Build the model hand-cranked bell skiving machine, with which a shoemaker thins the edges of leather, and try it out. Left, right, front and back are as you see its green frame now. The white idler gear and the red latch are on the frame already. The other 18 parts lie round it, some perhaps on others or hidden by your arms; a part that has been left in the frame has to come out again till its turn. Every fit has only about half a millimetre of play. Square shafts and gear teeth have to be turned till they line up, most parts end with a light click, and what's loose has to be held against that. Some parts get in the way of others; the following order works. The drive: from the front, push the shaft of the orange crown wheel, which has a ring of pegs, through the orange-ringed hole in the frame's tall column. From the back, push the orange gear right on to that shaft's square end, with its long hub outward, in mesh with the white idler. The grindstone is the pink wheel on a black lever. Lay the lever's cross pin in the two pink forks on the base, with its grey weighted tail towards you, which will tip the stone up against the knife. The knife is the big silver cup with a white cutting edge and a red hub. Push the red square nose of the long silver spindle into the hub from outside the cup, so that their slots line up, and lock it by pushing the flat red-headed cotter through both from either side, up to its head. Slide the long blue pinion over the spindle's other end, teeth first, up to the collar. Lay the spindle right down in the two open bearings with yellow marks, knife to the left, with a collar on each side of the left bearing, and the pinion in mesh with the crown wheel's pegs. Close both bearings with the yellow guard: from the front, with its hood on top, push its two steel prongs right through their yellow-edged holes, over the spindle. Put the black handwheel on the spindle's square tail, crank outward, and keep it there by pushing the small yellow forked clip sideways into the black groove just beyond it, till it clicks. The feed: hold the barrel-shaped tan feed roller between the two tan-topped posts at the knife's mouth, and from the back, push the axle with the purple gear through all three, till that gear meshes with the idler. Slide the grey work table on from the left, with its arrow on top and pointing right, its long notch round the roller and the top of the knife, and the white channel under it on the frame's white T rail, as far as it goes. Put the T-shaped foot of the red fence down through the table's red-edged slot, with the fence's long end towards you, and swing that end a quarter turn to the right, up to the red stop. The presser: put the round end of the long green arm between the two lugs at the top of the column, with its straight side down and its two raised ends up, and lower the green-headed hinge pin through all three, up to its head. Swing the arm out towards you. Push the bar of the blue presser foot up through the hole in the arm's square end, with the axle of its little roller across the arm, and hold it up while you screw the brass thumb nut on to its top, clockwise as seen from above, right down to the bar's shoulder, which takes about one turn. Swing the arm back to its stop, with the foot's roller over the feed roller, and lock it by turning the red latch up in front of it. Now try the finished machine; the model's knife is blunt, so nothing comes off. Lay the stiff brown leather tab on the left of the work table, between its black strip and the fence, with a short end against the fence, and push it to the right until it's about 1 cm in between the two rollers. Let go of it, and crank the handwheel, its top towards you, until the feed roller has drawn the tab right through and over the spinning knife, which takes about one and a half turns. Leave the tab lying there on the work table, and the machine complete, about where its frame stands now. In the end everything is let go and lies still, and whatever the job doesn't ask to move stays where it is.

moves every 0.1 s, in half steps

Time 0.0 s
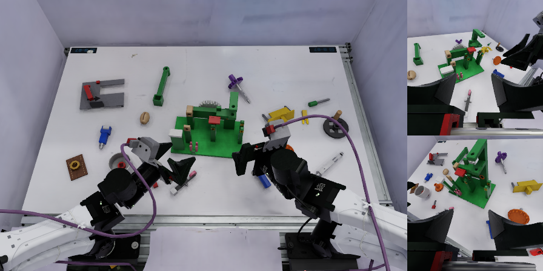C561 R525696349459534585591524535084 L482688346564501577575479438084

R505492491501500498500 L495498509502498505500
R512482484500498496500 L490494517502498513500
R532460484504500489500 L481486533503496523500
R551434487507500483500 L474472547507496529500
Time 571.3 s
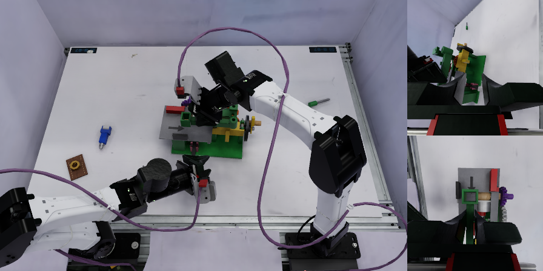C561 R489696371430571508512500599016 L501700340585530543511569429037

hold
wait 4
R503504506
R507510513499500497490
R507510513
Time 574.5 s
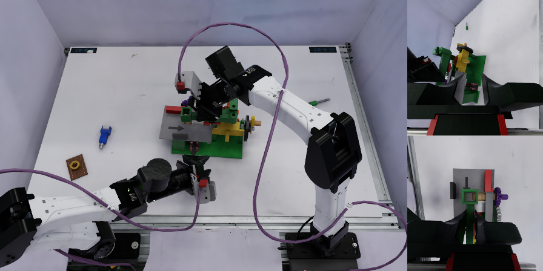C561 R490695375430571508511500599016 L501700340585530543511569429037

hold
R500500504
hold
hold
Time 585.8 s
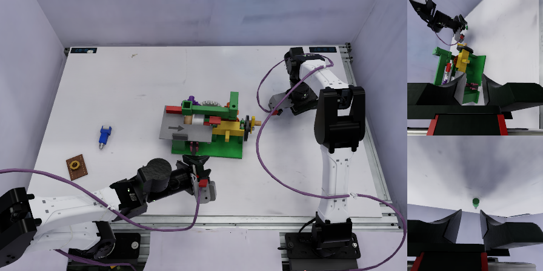C561 R591729408531595507469503595043 L501700340585530543511569429037

R497516505
R498512508
R500510509
R499512513503498502500
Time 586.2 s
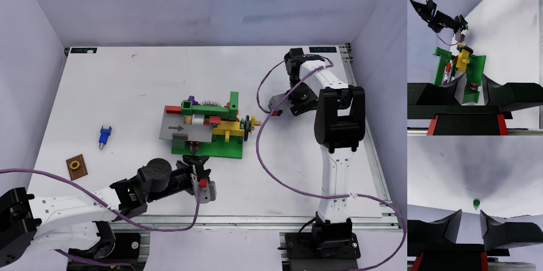C561 R591730408530595507469503595043 L501700340585530543511569429037

R498514520505498503500
R500520521505498503500
R503522520505498503500
R505522519505498503500
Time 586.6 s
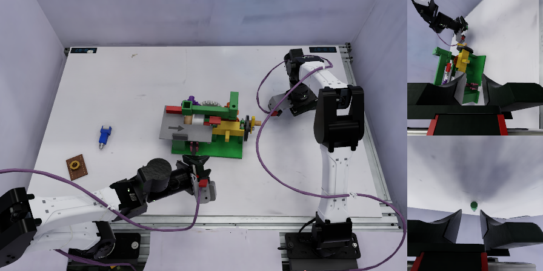C561 R591732410530595508468502595043 L501700340585530543511569429037

R505520516
R507520513
R506524510
R504522509
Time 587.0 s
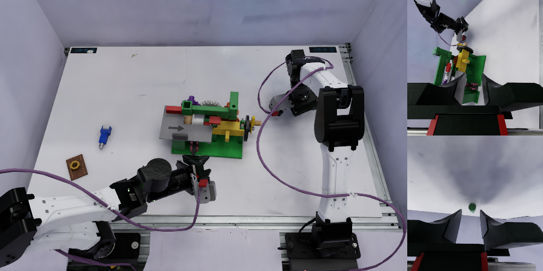C561 R592734411530595510468500595043 L501700340585530543511569429037

R502518508
R501512507
R499508506
R499506506
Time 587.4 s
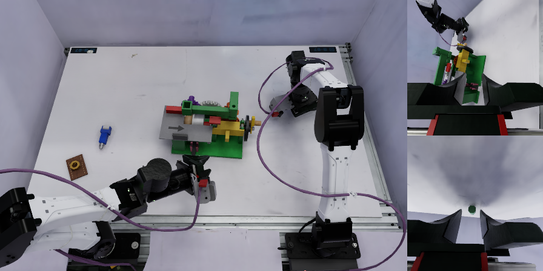C561 R593735411530595510468500595043 L501700340585530543511569429037

R497506505
R498506503
R499506502502500501460
R499504502500500500460
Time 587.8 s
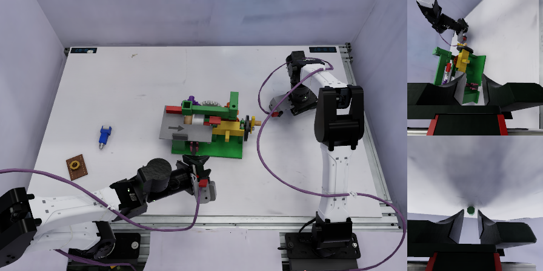C561 R592736412529595510468499595024 L501700340585530543511569429037

R500502500500500500469
R500500500500500500484
R500500500500500500484
R500500500500500500484
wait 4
R500490500
R500482500
R490464501503502504490
R480444503506504506490
R464430507516510516490
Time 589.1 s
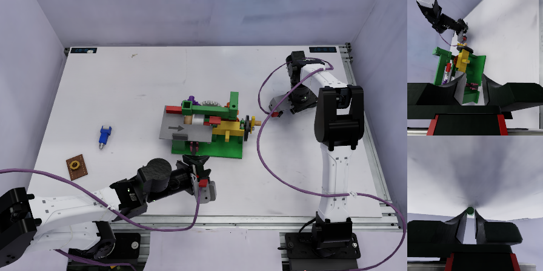C561 R592736411528596510468500595017 L501700340585530543511569429037

R448416510523518524490
R434402511532524534490
R425390511536528538490
R416384510537528544490
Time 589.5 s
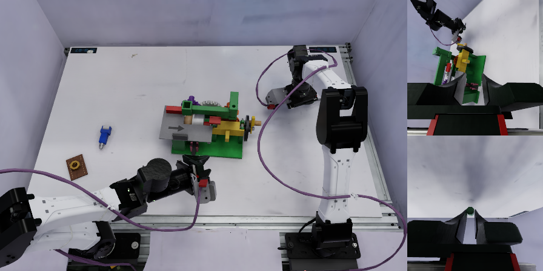C561 R586729412517597516478488597017 L501700340585530543511569429037

R411390503535528545490
R409400499533528548490
R409404499530528549490
R404400499530526553490
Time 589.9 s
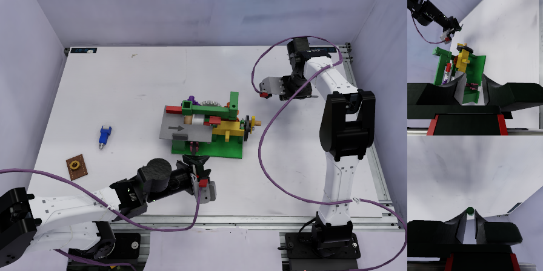C561 R576720411501597525493475597017 L501700340585530543511569429037

R402394500530526553490
R399388496528524557490
R396384492527522559490
R395382487524520559490
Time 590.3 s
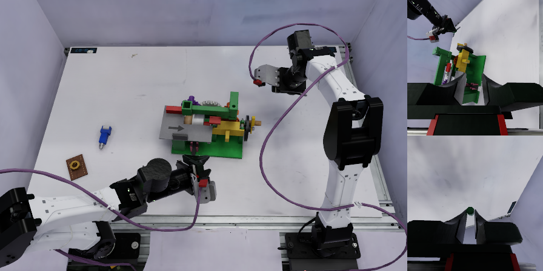C561 R566710409483593533509468594017 L501700340585530543511569429037

R395380482523520561490
R394378477519516564490
R391374473518514565490
R390370468516512566490
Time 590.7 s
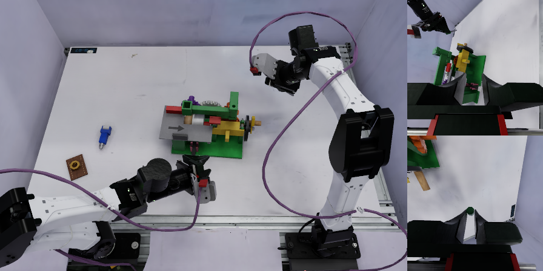C561 R554699405465585540525468591017 L501700340585530543511569429037

R391368462513510567490
R388366453508506567490
R392364447508502567490
R415390459507500552490
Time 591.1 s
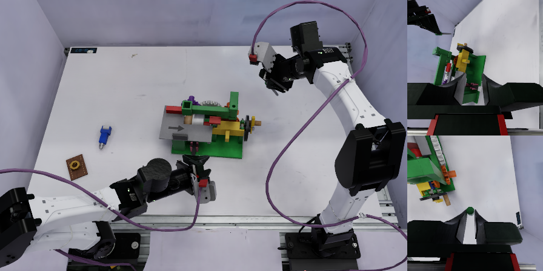C561 R542686399447573543537475589017 L501700340585530543511569429037

R417388451505498553490
R416384446502496554490
R408374428499492559490
R422388438503492548490
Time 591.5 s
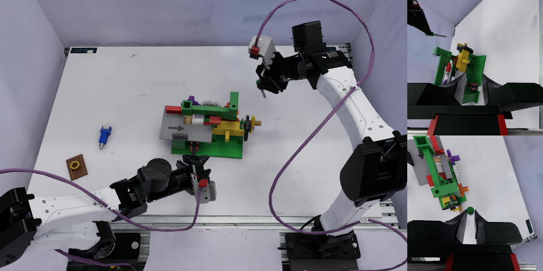C561 R534677392433563541541486590017 L501700340585530543511569429037

R422380431504490550490
R427396438501490547490
R428410441499488543490
R431416447501488539490
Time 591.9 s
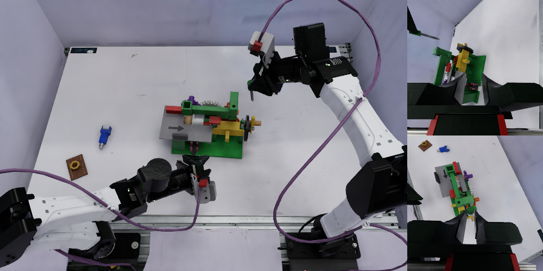C561 R526669384423552537541495591017 L501700340585530543511569429037

R439424457502488533490
R455434466506492526490
R460442473508492523490
R463452477510492519490
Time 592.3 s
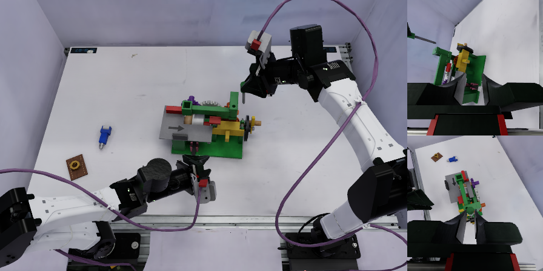C561 R521667381419547534540501592017 L501700340585530543511569429037

R462458478508492518490
R463460479509492517490
R467458481512494516490
R475460484512494516490
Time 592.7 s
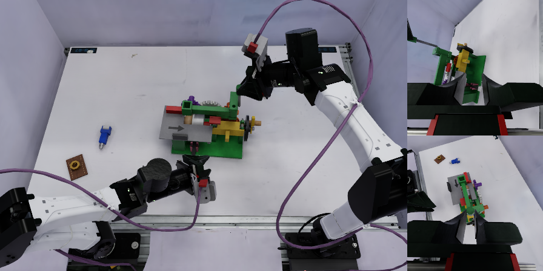C561 R519668380417546533539503592017 L501700340585530543511569429037

R478462486513494514490
R478464486511494513490
R478464486509494512490
R477464487509494512490
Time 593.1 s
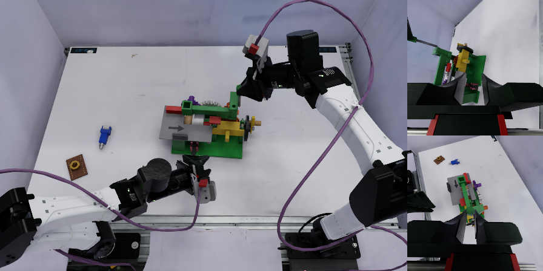C561 R519668380417544534539502592017 L501700340585530543511569429037

R477464487508494511490
R477464487508494511490
R478464486508494511490
R478464486508494511490
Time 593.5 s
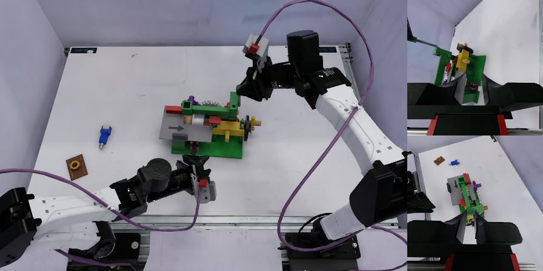C561 R518668380417543535539502592017 L501700340585530543511569429037

R480466487509494509490
R484472488507494508490
R496486495
R512500507
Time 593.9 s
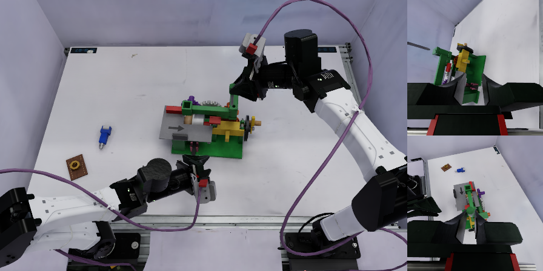C561 R513663377413537531534501594017 L501700340585530543511569429037

R514508508497504496490
R514510508497504496490
R514510508497504496490
R510510506497504496490
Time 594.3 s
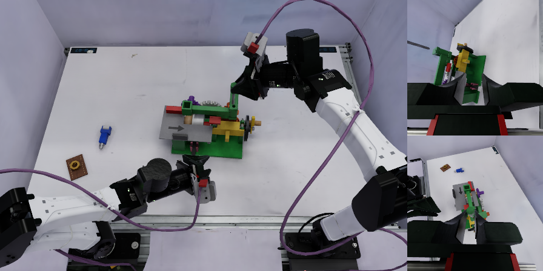C561 R515662378413537532535501594017 L501700340585530543511569429037

R505510503
R502510501
R502508501
R501506503
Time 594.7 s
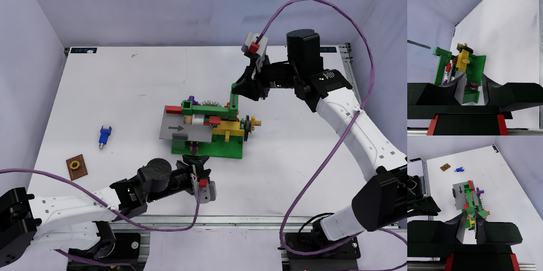C561 R515663377413538532535502593017 L501700340585530543511569429037

R501506503
R502504505
R500502504
R500502504
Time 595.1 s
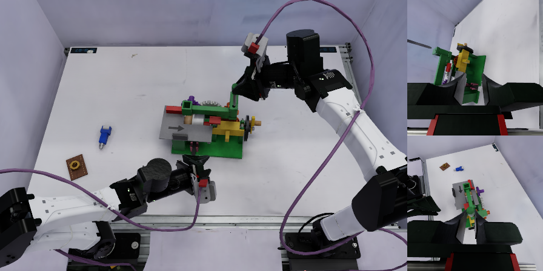C561 R515663378414539533536502593017 L501700340585530543511569429037

hold
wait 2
R506496501501500503490
R513490498499502506490
R513490498499502506490
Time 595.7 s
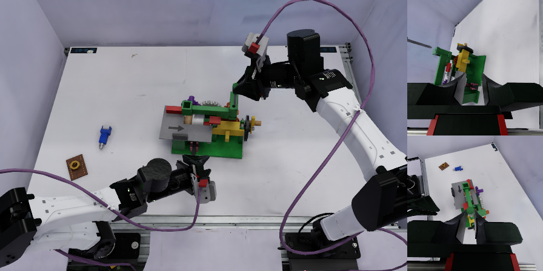C561 R516664378414539534537501593017 L501700340585530543511569429037

R509490496
R502490492
R499490490502498505490
R499488490502498505490
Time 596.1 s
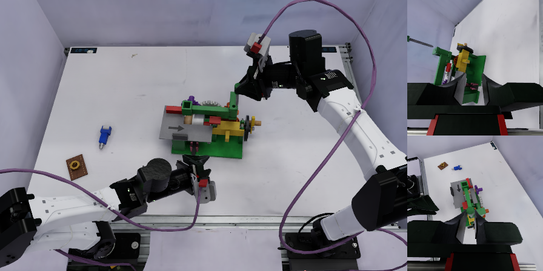C561 R517665378414539534538502593017 L501700340585530543511569429037

R499484493502498505490
R497484496504498505490
R497492501504498505490
R495504504505500503490
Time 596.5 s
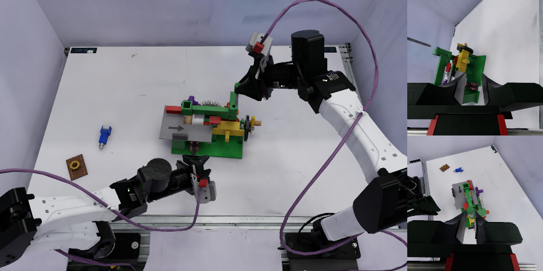C561 R517663378413536534537502593017 L501700340585530543511569429037

R496514507
R496516507503500502490
R495514509
R496510507
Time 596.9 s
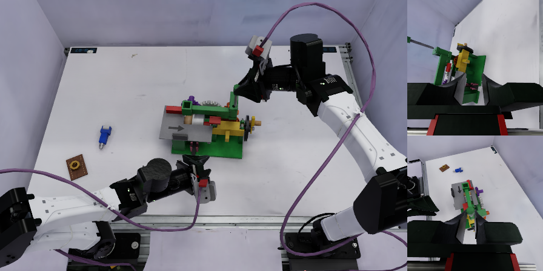C561 R516665378413535534537502593017 L501700340585530543511569429037

R497506505
R498504503
R498504503
R499506502
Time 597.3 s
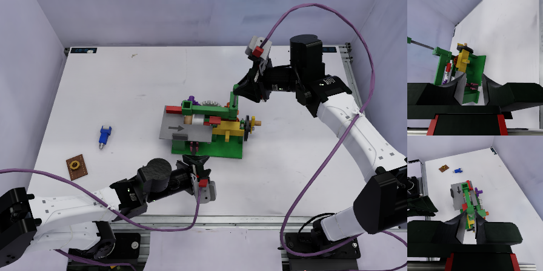C561 R516665379412534534536501593017 L501700340585530543511569429037

R499506502
R499508502
R499508502
R499508502
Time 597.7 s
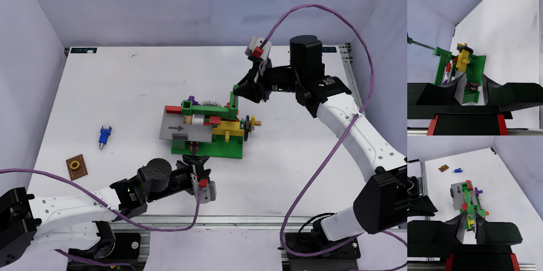C561 R516666379412534534536501593017 L501700340585530543511569429037

R499506502
R499506502
R499506502
R499506502
R499506502
R500506500
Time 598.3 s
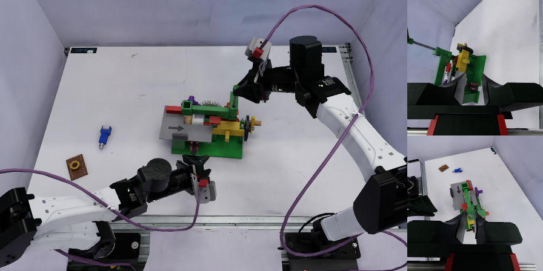C561 R516666379412534534536501593017 L501700340585530543511569429037

R500506500
R499506502
R499504502
R499504502
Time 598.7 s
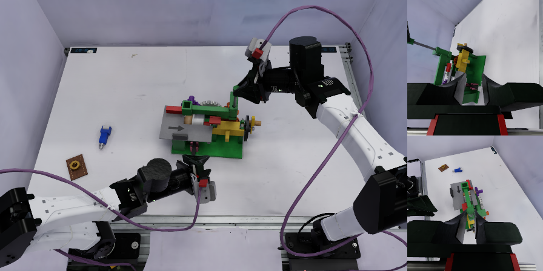C561 R516667379412534534536501593017 L501700340585530543511569429037

R499506502
R502506501
R502504501
R502504501
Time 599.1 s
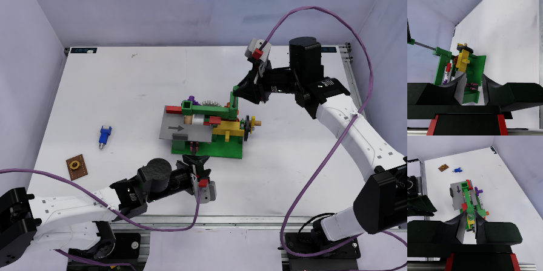C561 R516667379412534534536501593017 L501700340585530543511569429037

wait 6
R497506498
R491510495501498498490
R491510495
R497508498
R498506499
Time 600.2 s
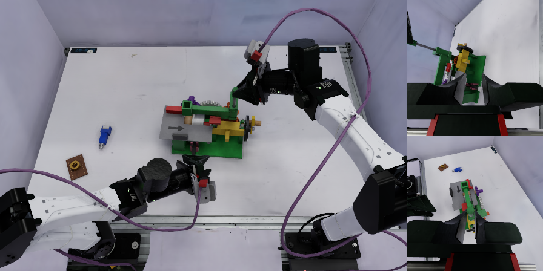C561 R516668379412534534536501593017 L501700340585530543511569429037

R498506499
R498506499
R498508499
R498508499
